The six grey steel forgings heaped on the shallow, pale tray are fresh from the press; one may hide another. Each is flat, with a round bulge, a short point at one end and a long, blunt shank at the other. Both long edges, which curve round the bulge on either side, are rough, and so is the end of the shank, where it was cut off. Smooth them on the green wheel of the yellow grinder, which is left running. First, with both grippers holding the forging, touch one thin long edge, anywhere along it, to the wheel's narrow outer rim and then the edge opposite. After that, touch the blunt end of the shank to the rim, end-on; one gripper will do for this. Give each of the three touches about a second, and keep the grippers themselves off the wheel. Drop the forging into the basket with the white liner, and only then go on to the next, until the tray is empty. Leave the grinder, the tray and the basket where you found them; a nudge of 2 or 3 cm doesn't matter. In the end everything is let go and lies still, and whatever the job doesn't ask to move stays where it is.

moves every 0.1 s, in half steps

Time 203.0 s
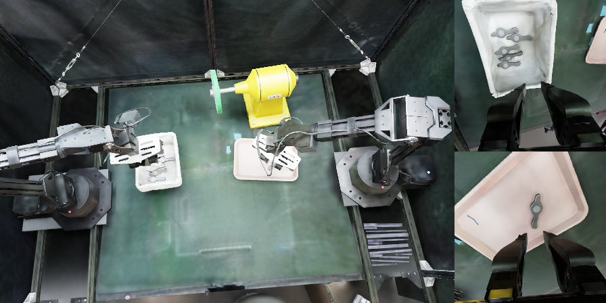C571 R534751324502600499583498444024 L443725317525597505595474516022

hold
hold
hold
hold
hold
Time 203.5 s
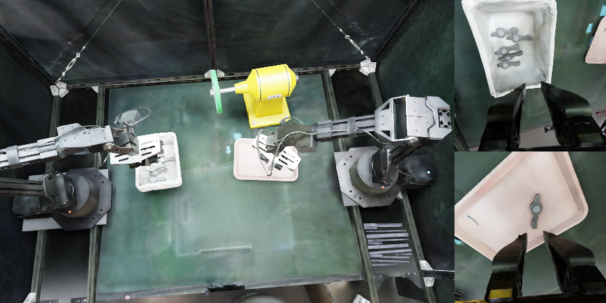C571 R534751324502600499583498444024 L443725317525597505595474516022

hold
hold
hold
hold
hold
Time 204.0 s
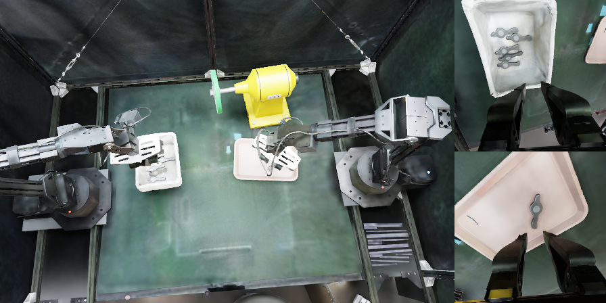C571 R534751324502600499583498444024 L443725317525597505595474516022

hold
hold
hold
hold
hold
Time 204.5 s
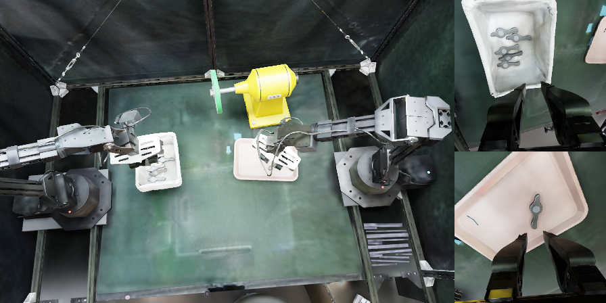C571 R534751324502600499583498444024 L443725317525597505595474516022

hold
hold
hold
hold
hold
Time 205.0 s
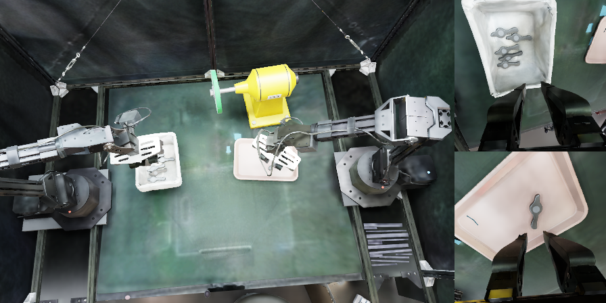C571 R534751324502600499583498444024 L443725317525597505595474515022

hold
hold
hold
hold
hold
